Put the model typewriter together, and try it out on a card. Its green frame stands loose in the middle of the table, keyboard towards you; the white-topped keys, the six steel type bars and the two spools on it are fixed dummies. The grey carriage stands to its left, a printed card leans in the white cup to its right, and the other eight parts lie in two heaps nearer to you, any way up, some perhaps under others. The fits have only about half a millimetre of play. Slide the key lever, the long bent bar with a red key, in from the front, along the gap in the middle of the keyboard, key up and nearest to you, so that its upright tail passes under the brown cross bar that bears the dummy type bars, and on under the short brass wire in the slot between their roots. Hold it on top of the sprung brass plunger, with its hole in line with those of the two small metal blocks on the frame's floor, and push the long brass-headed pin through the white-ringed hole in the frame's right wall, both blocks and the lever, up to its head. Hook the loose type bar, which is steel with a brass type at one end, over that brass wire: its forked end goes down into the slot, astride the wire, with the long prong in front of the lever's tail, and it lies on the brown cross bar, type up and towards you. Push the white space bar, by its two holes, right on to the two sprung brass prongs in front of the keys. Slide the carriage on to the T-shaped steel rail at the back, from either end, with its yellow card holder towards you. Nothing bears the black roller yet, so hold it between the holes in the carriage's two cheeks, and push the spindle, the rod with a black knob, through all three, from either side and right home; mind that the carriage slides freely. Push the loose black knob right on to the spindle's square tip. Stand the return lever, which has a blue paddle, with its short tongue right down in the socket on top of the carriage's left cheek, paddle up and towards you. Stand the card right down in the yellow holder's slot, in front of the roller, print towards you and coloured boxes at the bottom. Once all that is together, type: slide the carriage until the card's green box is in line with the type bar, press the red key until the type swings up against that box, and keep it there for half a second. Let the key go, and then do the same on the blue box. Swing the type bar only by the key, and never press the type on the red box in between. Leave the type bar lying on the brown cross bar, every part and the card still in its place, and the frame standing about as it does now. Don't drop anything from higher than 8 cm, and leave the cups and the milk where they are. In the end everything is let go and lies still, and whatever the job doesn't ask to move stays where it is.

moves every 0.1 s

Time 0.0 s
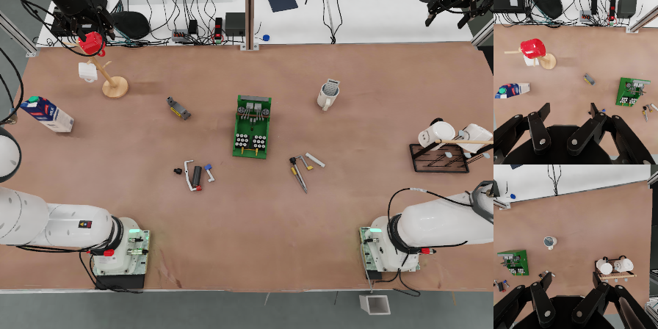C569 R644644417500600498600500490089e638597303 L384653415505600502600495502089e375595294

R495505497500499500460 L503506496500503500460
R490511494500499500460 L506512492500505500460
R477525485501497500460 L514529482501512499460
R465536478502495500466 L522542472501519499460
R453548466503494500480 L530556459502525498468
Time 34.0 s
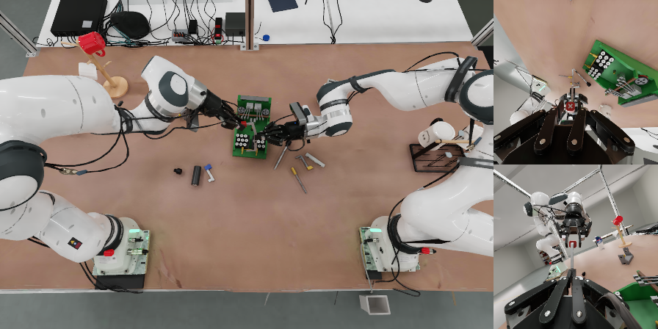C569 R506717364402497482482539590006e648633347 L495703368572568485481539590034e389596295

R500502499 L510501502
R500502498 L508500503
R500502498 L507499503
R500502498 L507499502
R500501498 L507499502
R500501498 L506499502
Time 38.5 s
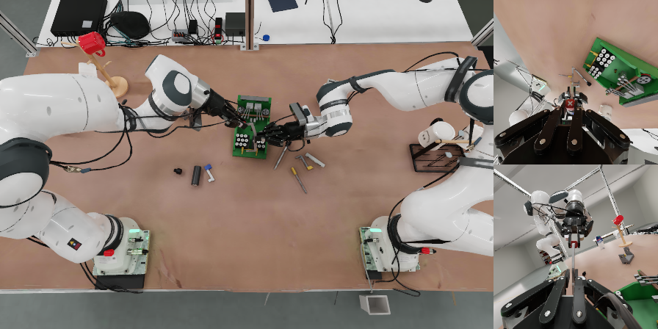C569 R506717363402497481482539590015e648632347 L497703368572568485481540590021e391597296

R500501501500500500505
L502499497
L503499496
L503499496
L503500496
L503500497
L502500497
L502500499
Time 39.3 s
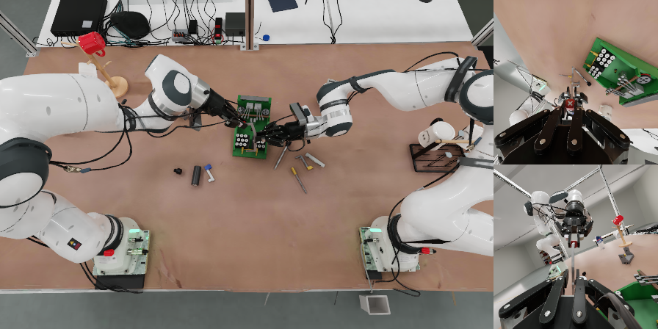C569 R506717363402497481482539590020e648632347 L497703368572568484482540590021e391597296

R501501501 L501500500
R502500501
R510500502
R517500503
R527502503504499498500 L500500500501500500490
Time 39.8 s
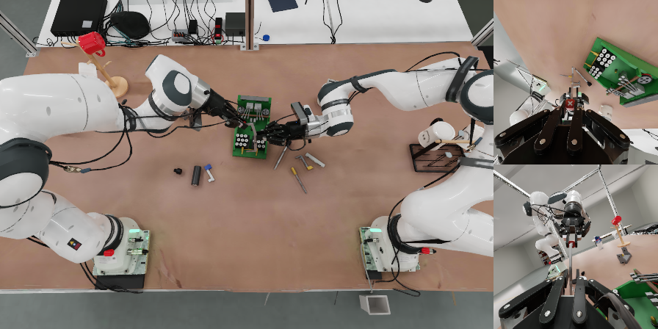C569 R508718365402498483483539591020e648632346 L497703368572568484482540590021e391597296

R535504500507497497500 L500501499
R538509493518494491508 L504501490510504501490
R537513488527491486508 L506503481518507502490
R533519481537486480508 L511505467532515505490
R530524477545482475500 L512506456541520508490
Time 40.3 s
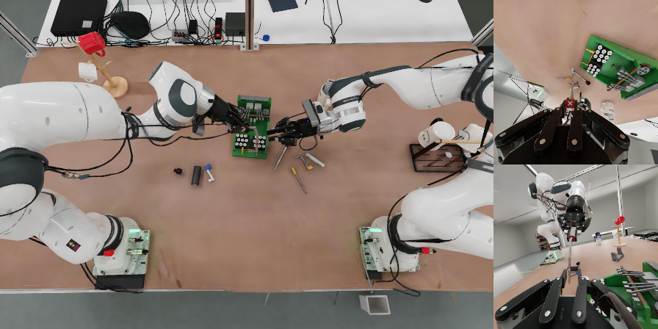C569 R519722366403509480482521596028e651625341 L500704365569571490486527595021e391596294

R528527474549477472500 L510508456548526512490
R527528474550473471500 L506510461551529515490
R526528474549469471500 L501514475552533519490
R526528477547466473500 L495515491542528518490
R519520484533475480500e476477467 L495515498533523516490
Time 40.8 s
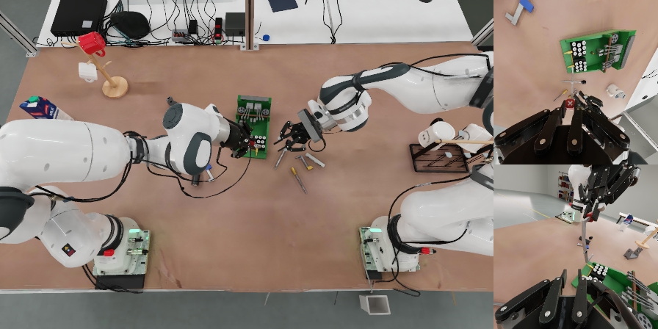C569 R528732359421553470451475584028e638608325 L505707351556581518520466592021e391595284

R513512491520484488500e491489483 L496512501521515511490
R516514492520480488500 L500508503515512509490
R513512496514484492500 L502507505512510508490
R508509498510489494500 L500508507510508508490
R502504499505495497500 L495513506511508509490
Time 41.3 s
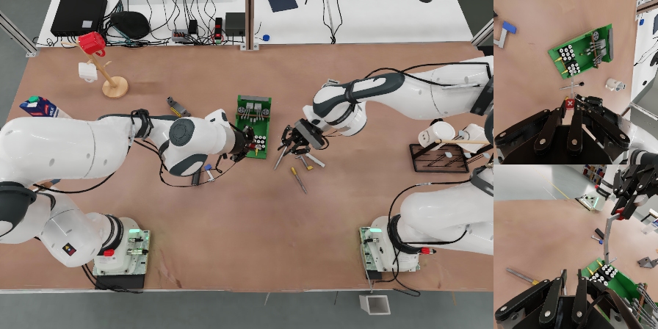C569 R533736355436571469431466563028e633604319 L505708350549582529541449576021e391595285

R508511495514485491500e497498496 L497515503512510510490
R508510495514485491500e500499498 L496519505518513514490
R512515491519475486500 L498522505526520524490
R515517488522468483500 L503523508534526532490
R520521488524459479500 L507529513538531539490
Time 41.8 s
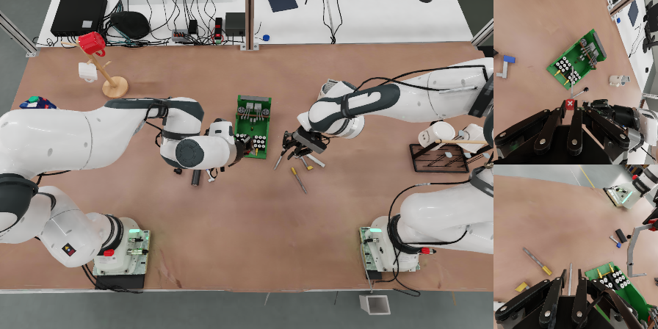C569 R538742352456584468412466532028e631604318 L501714348537583542568445549021e391595287

R522523488524455477500 L512532515537532541490
R521522488521453476500 L512547523532530542490
R520519489517453477500 L507561532528529544490
R515513494511460480500e480507505 L504569539522525541490
R511511498508468484500e485509510 L503571541517522538490
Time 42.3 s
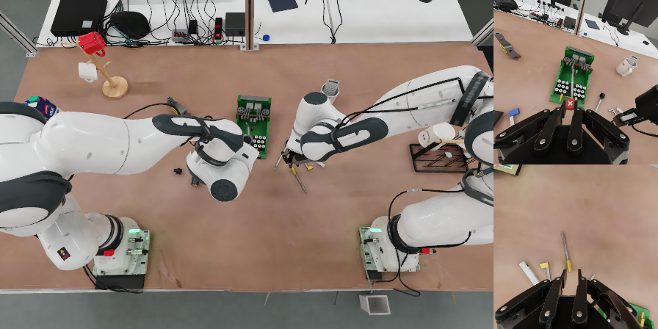C569 R548750346499597476405492471028e622603315 L499728354515574565597478503021e404600293

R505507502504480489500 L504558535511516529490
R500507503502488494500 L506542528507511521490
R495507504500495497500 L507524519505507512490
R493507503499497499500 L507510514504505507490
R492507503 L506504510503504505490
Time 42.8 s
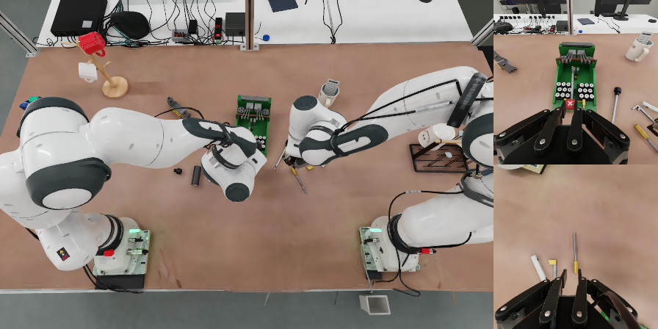C569 R551750347509598481409500458028e620604315 L500740360508572569600496493021e414607301

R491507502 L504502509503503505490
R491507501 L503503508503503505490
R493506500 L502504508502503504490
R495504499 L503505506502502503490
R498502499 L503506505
